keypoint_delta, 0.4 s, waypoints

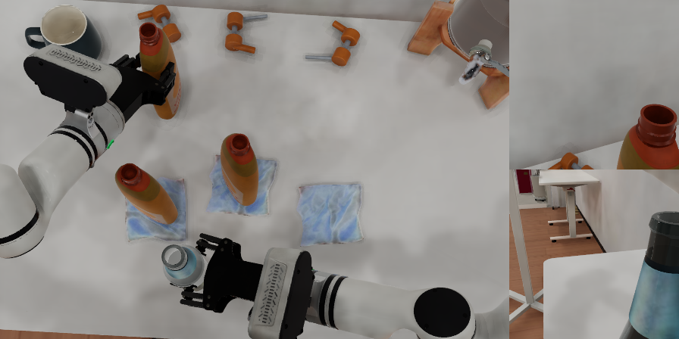R -66 684 63, -84 50 22, 26 0 97, 39. L -127 676 350, 32 53 79, 93 0 -38, 39. Camera 853, 3 96 28, 100 -3 0

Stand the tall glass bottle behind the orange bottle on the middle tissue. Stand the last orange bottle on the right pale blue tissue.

R534474514513503540493502465 L500500500464500515536500485
